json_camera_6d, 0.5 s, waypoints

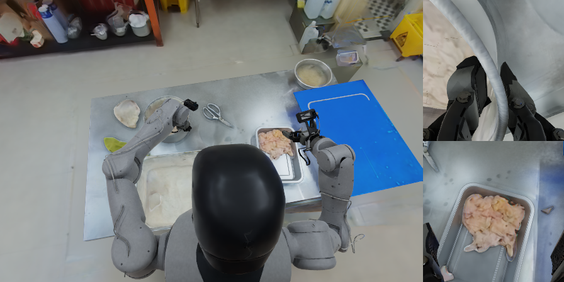R 365 -58 980, -25 -47 84, 95 -28 12, 121. L -135 -64 1175, 7 24 97, 84 50 -18, 8. Camera 1120, -1 -42 -91
{"right": {"position": [0.365, -0.058, 0.980], "rotation": [-0.183, -0.833, -0.522, 0.951, -0.284, 0.120], "gripper": 0.121}, "left": {"position": [-0.135, -0.064, 1.175], "rotation": [0.533, -0.828, 0.173, 0.843, 0.505, -0.185], "gripper": 0.008}}

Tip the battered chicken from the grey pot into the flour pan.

{"right": {"position": [0.365, -0.058, 0.980], "rotation": [-0.183, -0.833, -0.522, 0.951, -0.284, 0.120], "gripper": 0.121}, "left": {"position": [-0.137, -0.071, 1.157], "rotation": [0.533, -0.828, 0.175, 0.843, 0.505, -0.184], "gripper": 0.000}}
